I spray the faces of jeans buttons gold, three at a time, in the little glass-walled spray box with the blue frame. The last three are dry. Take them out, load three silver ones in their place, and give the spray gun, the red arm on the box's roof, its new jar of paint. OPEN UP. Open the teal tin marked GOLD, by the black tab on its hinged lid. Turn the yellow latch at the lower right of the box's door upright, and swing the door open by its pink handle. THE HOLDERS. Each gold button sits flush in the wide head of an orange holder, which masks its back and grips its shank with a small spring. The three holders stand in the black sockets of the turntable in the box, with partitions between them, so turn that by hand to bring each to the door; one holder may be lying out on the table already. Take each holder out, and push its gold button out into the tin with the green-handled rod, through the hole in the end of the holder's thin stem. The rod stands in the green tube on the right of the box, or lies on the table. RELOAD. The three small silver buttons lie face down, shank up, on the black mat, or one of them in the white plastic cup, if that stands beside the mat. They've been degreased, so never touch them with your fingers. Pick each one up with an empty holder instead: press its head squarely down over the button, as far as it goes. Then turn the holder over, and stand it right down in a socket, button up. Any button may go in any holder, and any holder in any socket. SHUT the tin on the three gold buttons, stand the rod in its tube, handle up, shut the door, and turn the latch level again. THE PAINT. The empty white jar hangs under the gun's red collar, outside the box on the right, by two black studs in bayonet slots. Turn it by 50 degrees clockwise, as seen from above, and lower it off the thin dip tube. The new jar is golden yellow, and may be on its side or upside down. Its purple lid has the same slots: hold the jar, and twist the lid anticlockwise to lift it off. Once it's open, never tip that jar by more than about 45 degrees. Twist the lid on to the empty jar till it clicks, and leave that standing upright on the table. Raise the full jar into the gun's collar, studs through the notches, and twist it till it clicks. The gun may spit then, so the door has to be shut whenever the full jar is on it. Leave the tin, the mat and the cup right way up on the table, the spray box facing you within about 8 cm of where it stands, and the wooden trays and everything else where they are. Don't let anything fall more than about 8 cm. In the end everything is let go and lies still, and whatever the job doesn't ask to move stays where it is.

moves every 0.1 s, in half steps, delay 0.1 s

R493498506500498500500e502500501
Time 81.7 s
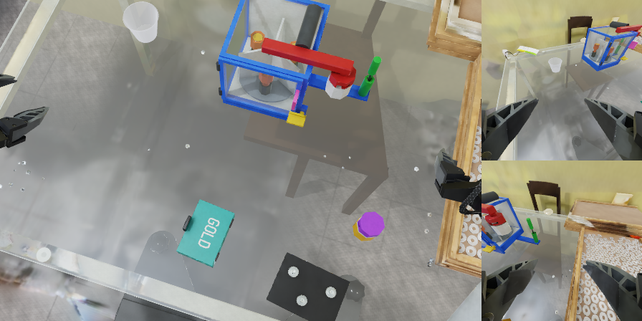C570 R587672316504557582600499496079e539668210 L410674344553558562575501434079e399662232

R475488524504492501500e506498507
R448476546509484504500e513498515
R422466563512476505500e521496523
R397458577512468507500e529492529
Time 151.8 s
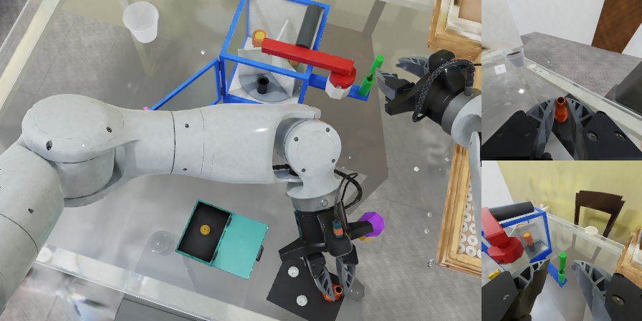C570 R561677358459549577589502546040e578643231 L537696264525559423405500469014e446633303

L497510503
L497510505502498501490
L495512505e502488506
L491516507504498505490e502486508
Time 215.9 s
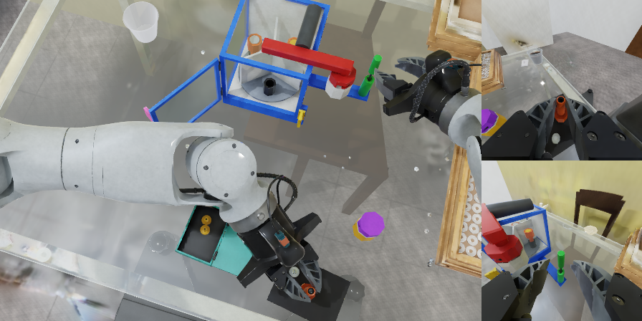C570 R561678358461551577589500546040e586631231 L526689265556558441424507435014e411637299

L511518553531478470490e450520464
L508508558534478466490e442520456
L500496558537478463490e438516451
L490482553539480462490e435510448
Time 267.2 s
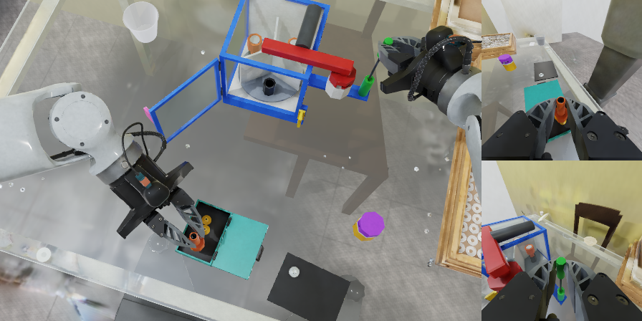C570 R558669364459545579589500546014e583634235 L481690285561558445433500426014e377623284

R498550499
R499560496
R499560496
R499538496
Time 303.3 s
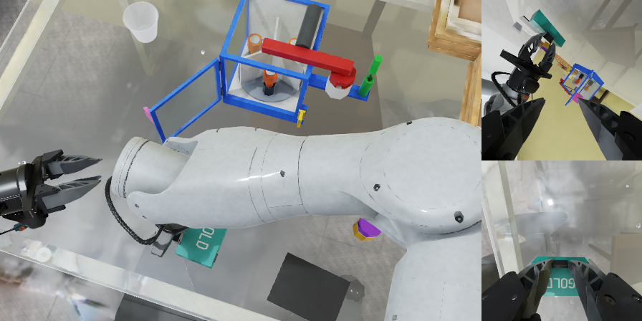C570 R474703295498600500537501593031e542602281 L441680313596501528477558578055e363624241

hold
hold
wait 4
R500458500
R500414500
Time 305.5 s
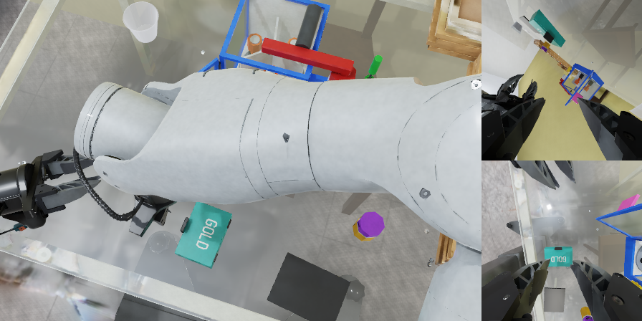C570 R471671299494600505541497591039e539570276 L441680313596501527477558578055e363624241

R424482592525532528500e494536514
R427476610527540530500e492542517
R439470615525548530500e492546517
R462468615523556529500e492548515
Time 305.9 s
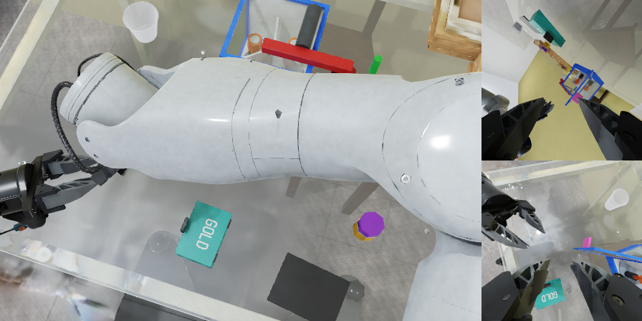C570 R457667320479594528563491577039e538577279 L441680313596501527477558578055e363624241

R487474608519562524500e491548513
R510482593512564520500e491548511
R525492574504562515500e491546511
R536500554499558511500e492542508
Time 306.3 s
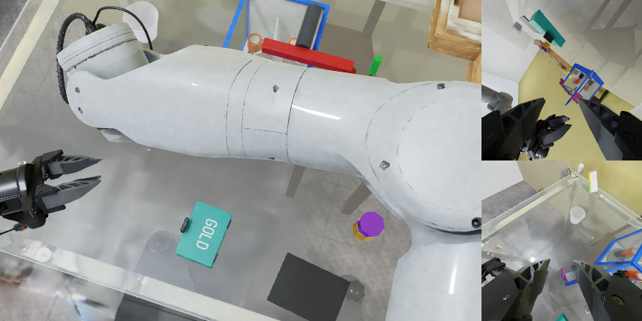C570 R456662341483586549591495540039e537585281 L441680313596501527477558578055e363624241

R537506535496550507500e491536507
R529510521495538505500e495526504
R517508510497522503500e497516503
R505504503499508502500e500508500
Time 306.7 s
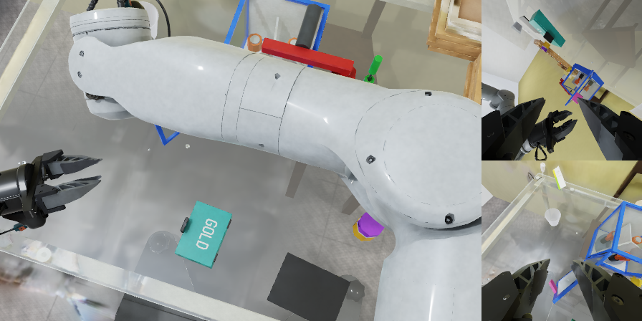C570 R463663348496586551600499509039e535591282 L441680313596501527477558578055e363624241

hold
hold
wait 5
R500514500500500500495
R501530502500500500495
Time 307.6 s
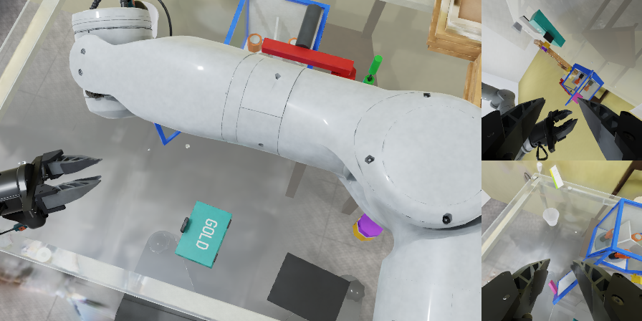C570 R463663348496586551600500507039e535593282 L441680313596501527477558578055e363624241

R502542499499500498495
R499542498499500498495
R500540492499500498495
R505540488499502498495
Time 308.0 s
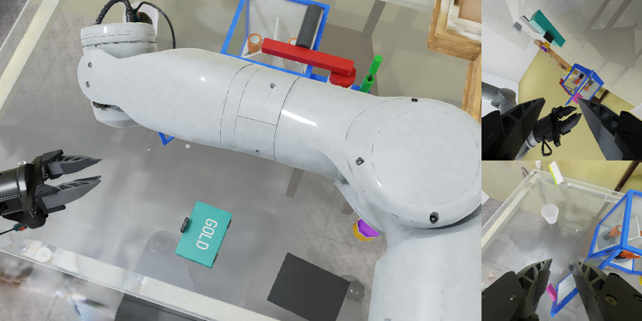C570 R464670349496586551600500507032e535596282 L441680313596501527477558578055e363624241

R514526469502502499495
R524510454502504499495
R535504453502504499495
R538502456504504499495
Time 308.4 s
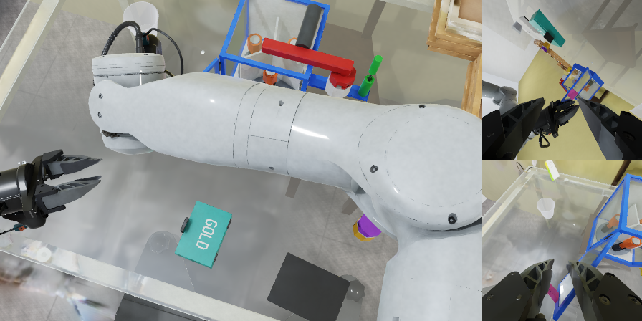C570 R467674343497585552600501504025e539597282 L441680313596501527477558578055e363624241

R547502462503504497495
R548502464501504498495
R555502472504506499495
R556502476504504499495
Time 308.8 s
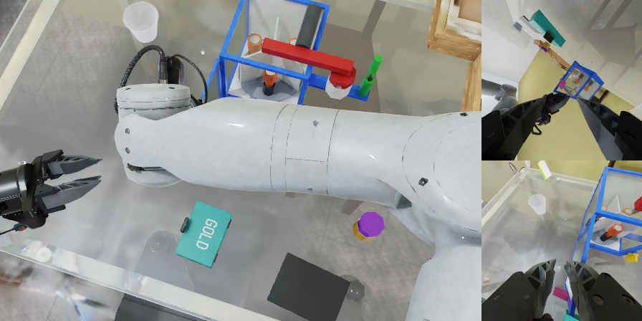C570 R474674336499584554600501500019e547596280 L441680313596501527477558578055e363624241

R557502482503504497495e541478482
R559500488503506497495e537476483
R560500498506506498495
R561500504508504498495
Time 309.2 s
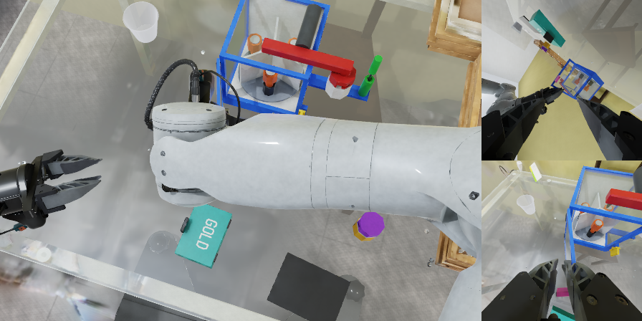C570 R486674333502582557600501496011e556593276 L441680313596501527477558578055e363624241

R560500508508504498495
R560500512508506498495
R555500520508506498500
R553502525508506498500
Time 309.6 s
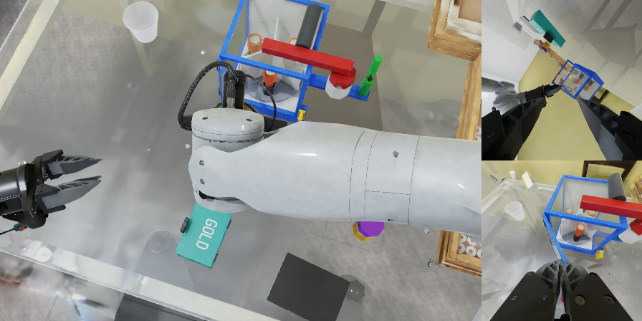C570 R497674335504579562600500493000e564592272 L441680313596501527477558578055e363624241

R550500530508506498500
R550500536510506497500
R545500541510506497500
R539502541508506498500
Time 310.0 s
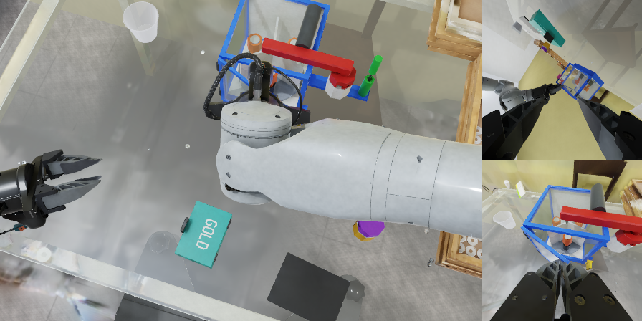C570 R506674341507575566599500490000e568592269 L441680313596501527477558578055e363624241

R526502526506504498500
R518502518
R514502519
R514502519
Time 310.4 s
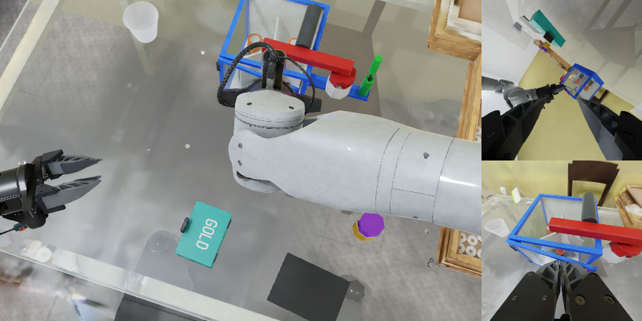C570 R510673347508572569599500488000e568593269 L441680313596501527477558578055e363624241

R511502516
R505502509
R504500505
R501486489
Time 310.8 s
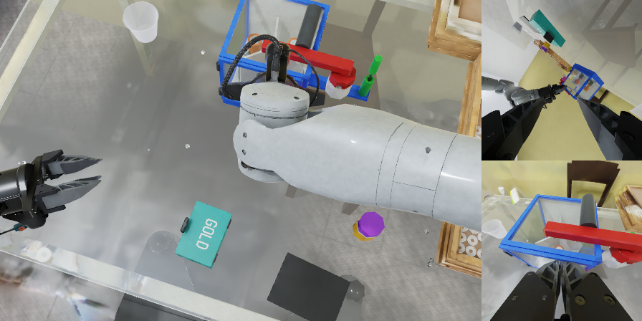C570 R512674349508573568599500488000e568593269 L441680313596501527477558578055e363624241

R501474475
R498480480
R498492494
hold
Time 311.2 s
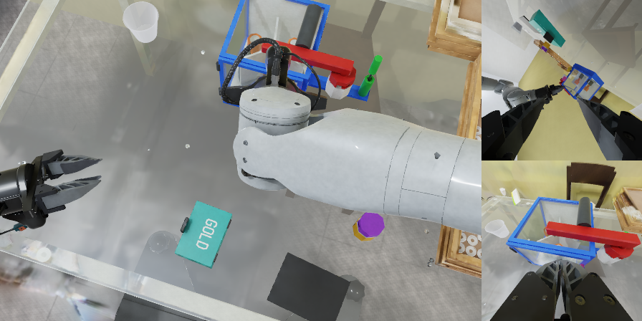C570 R512671346509572569599500488000e570591268 L441680313596501527477558578055e363624241

hold
R509508479
R515516456
R526532453
R530540460
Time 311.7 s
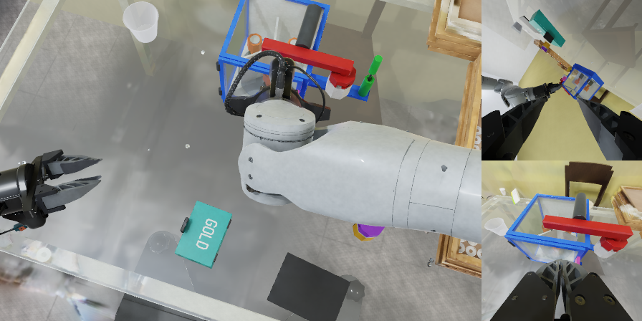C570 R513673342509572569599500487000e572592266 L441680313596501527477558578055e363624241

R536548471500502500500
R538550479
R541554482
R541552484
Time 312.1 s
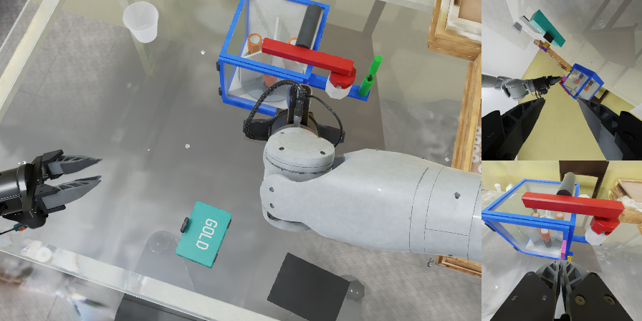C570 R520681337509571570599500487000e576595262 L441680313596501527477558578055e363624241

R542552492
R539552499
R530542517
R519534532
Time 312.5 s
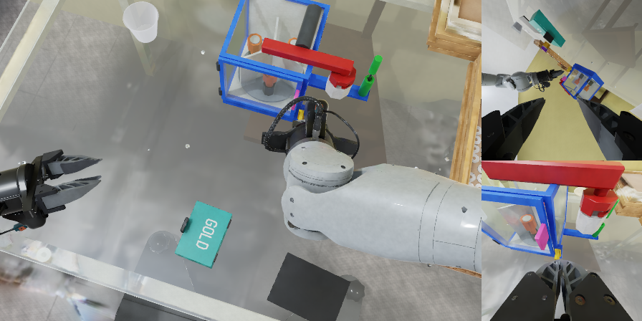C570 R527689336509571570599501487000e579598260 L441680313596501527477558578055e363624241

R497518528
R479508514
R469502509
R471502508
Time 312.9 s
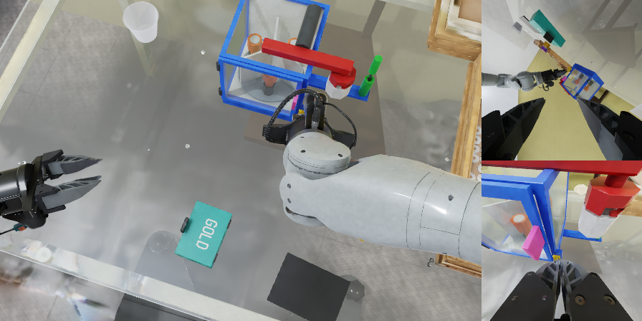C570 R527693341509572569599500486000e576601263 L441680313596501527477558578055e363624241

R473506508
R473512508
R480520503
R488524501
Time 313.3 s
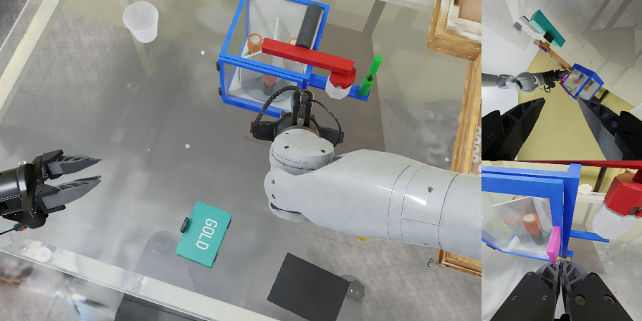C570 R522695343509571569599500486000e573603265 L441680313596501527477558578055e363624241

R494516500
R498508499
R495472466
R490440436
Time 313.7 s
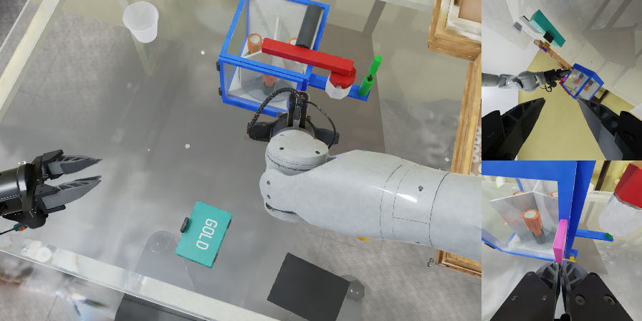C570 R521696342510571569599500486000e572603266 L441680313596501527477558578055e363624241

R492450457
R497480490
R502496501
hold
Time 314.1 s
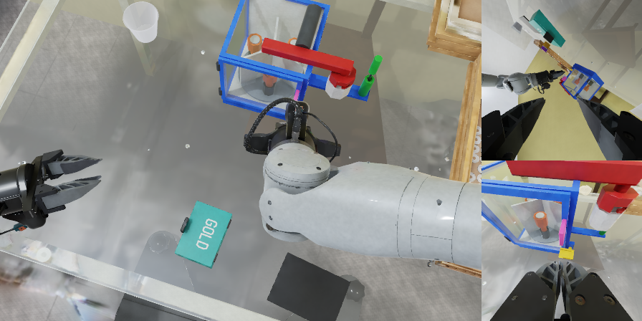C570 R520689335509572569599500487000e576599263 L441680313596501527477558578055e363624241

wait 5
R513490494506486500540
R525480487513474503540
R542482478515470502540
R542482480515470502527
R544484488513470503514
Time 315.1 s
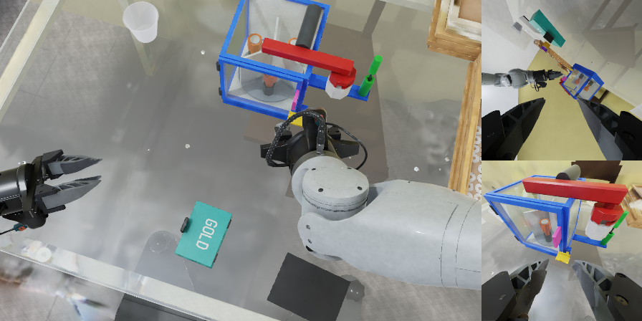C570 R524685334494564577600503506048e584596253 L441680313596501527477558578055e363624241

R546482495513470503505
R555482511515472500500
R560484527515474500500
R555486534513476501500
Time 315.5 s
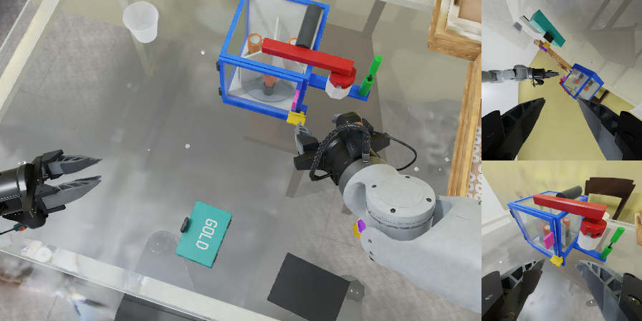C570 R531680334473555579595503530057e591593241 L441680313596501527477558578055e363624241

R548488532510482499500
R539492527508486500500
R525498514504492501500
R522500511504494499500
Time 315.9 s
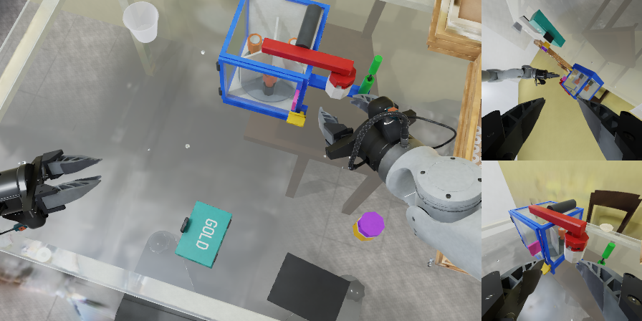C570 R538678340463549579591502542057e592592238 L441680313596501527477558578055e363624241

R515500510504490499500
R518500512504492499500
R515500508502494499500
R510502506502494499500
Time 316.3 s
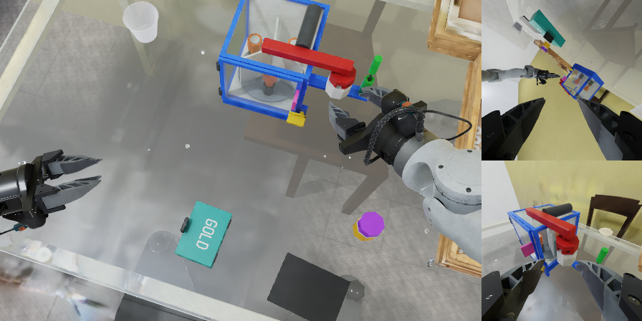C570 R542676342458546578588500547057e592593238 L441680313596501527477558578055e363624241

R508500508502494499500
R506500507502494501500
R506498507502494501500
R505502505
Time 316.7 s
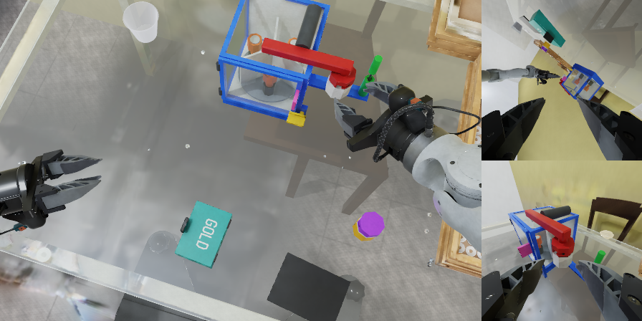C570 R544676344455544577587500550057e592593238 L441680313596501527477558578055e363624241

R503502503
hold
hold
hold
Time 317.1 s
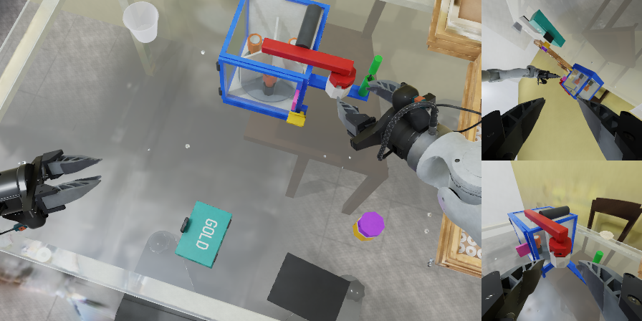C570 R545676344454544577586500551057e592593239 L441680313596501527477558578055e363624241

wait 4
R492508515
R484516525
R480516526499498498500
R492510515
R493508512
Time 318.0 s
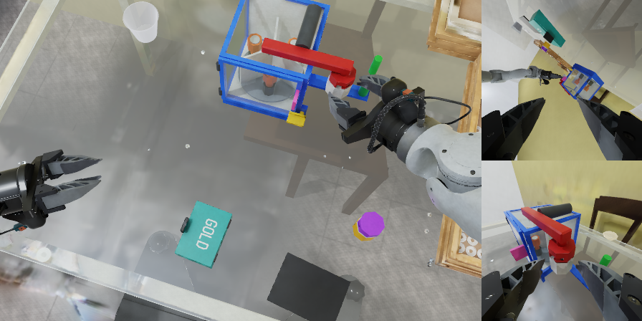C570 R542678348454545577585500552057e590595243 L441680313596501527477558578055e363624241

R493510512
R491510513
R495508512
R494506510
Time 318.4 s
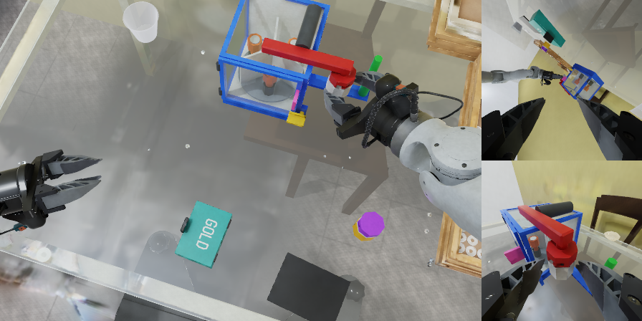C570 R540680351454545576585500552057e589596246 L441680313596501527477558578055e363624241

R494504510
R496504509
R498506509
R499504504500500500460
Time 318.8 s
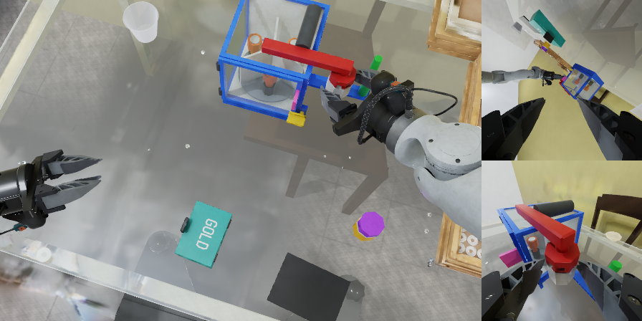C570 R539681353454545576585500552057e587597248 L441680313596501527477558578055e363624241

R499502502500500500460
R500500500500500500460
R500500500500500500461
R500500500500500500461
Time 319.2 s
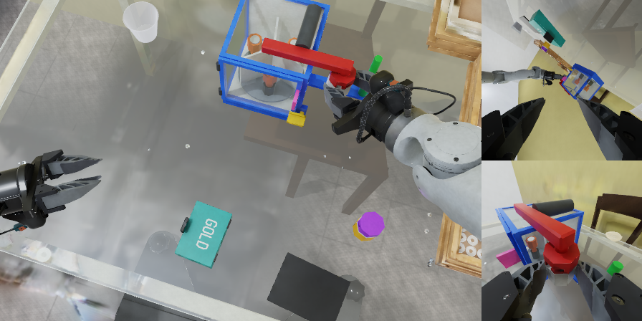C570 R539681353454545576585500552040e587597249 L441680313596501527477558578055e363624241

R500500500500500500461
R500500500500508500490
R502500499500518500490
R502500499500522500490
R500500500500520500490
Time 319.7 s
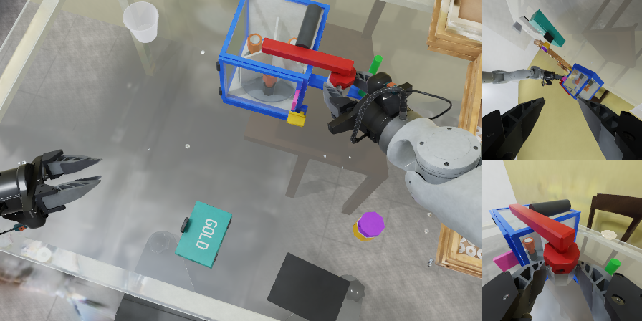C570 R539681353460545580589499545040e587597248 L441680313596501527477558578055e363624241

R500500500500524500490
R502500499500530500490
R502500499500534500490
R500500500500534500490
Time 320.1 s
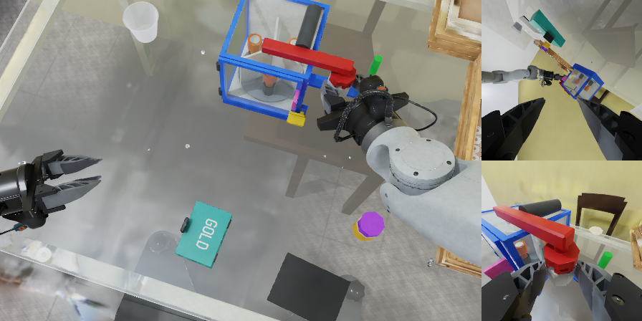C570 R540681353474544586595499530040e587597249 L441680313596501527477558578055e363624241

R499500498499532502490
R499500498501532502490
R500500500500534500490
R500502500500534500490
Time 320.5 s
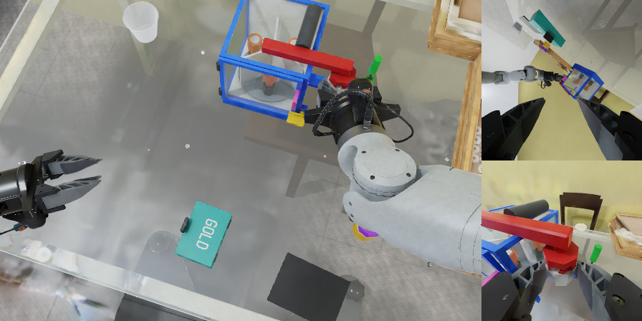C570 R541681353498544590600500502040e584599253 L441680313596501527477558578055e363624241

R499502498500534500490
R499502498500534500490
R499502498500532500490
R500502500500532500490
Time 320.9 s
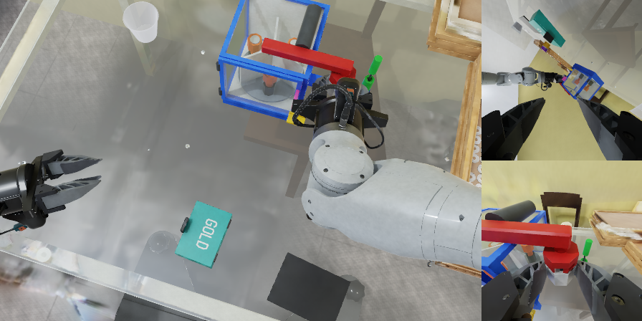C570 R541681353521544587597500477040e579602260 L441680313596501527477558578055e363624241

R500502500498520501490
hold
hold
hold
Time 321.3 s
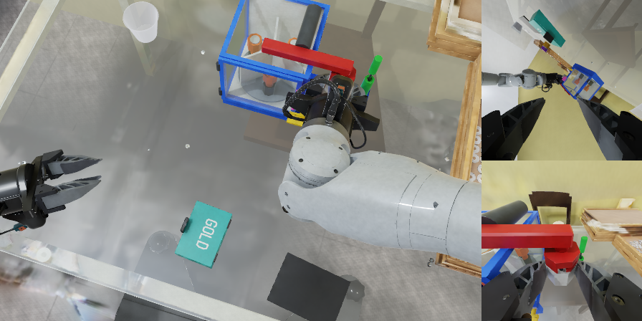C570 R541681353530545584594500466040e575604263 L441680313596501527477558578055e363624241

hold
R502504499
R500508500
R499512498
R499512498
R501512498
R500512500
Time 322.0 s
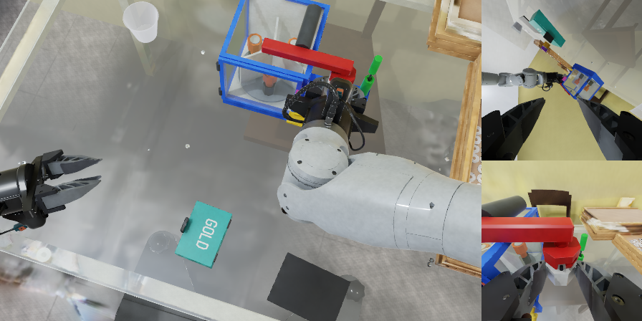C570 R541683353531545584594500466040e574605264 L441680313596501527477558578055e363624241

R500510500
R499506498
hold
hold
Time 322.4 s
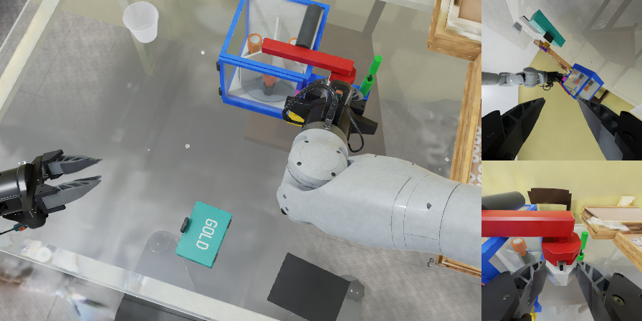C570 R541684353531545584594499466040e574606263 L441680313596501527477558578055e363624241

hold
R498512501502484499490
R498524501502468499490
R511530489498466499490
R512526482497468497490
R507512465499470498490
